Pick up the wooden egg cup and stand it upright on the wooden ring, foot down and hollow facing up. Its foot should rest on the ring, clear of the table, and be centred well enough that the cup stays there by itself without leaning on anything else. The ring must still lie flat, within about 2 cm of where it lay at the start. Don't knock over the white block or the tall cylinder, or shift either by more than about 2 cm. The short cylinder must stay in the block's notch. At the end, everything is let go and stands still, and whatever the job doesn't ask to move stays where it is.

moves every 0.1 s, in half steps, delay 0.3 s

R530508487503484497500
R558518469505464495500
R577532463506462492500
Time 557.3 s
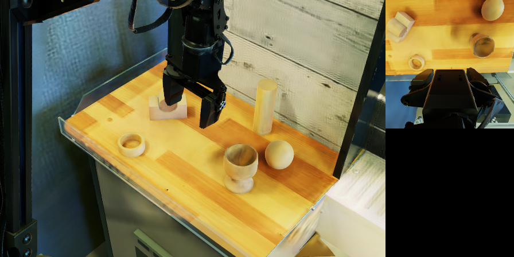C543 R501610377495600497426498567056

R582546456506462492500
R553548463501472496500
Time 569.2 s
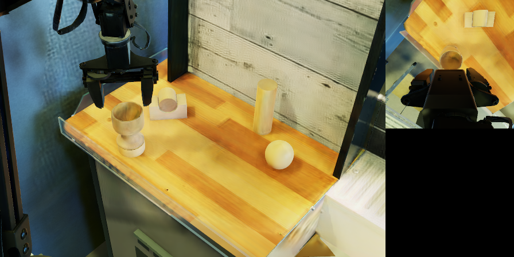C543 R478612386501600504400501491056

R501490506
R499492504
R502494501
R500496502
hold
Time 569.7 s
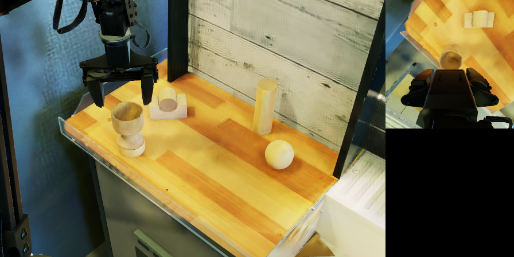C543 R478611386501600505400501491056

hold
hold
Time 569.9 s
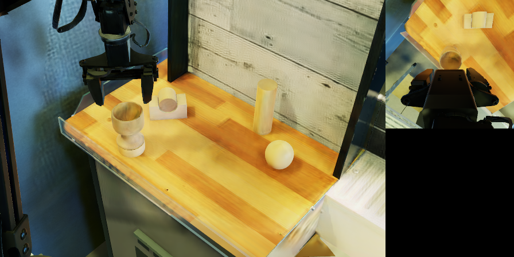C543 R478611386501600505400501491056

hold
hold
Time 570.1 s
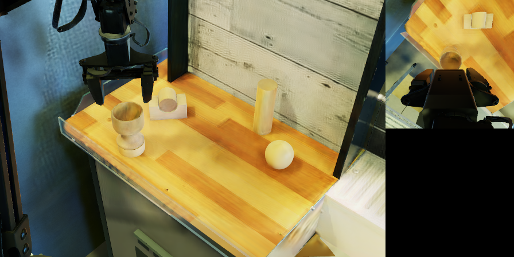C543 R478611387501600505400501491056

hold
hold
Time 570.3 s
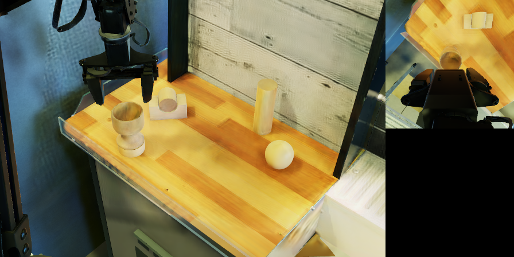C543 R478611387501600505400501491056

hold
hold
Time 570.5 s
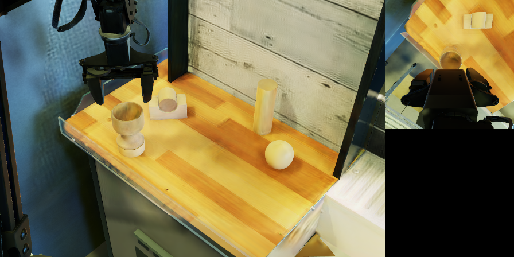C543 R478611387501600505400501491056

hold
hold
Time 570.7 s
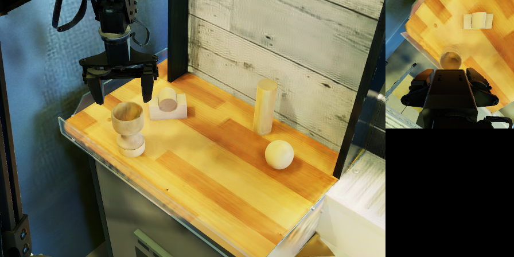C543 R478611387501600505400501491056

hold
hold
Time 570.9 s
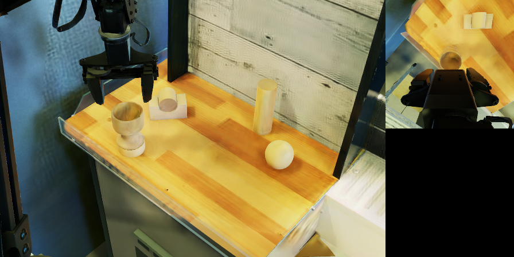C543 R478611387501600505400501491056

done
